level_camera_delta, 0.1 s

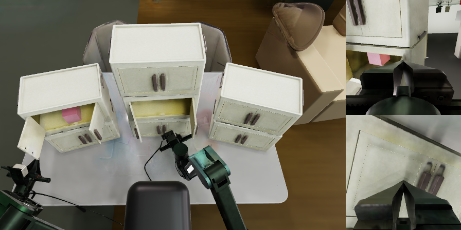R 6 976 500, -24 21 95, -89 33 -30, 0. L -558 880 314, 12 0 99, -99 -6 12, 0. Camera 1063, 1 85 52, 100 -1 0

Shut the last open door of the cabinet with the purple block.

R500503499499500500500 L485475501500502497500
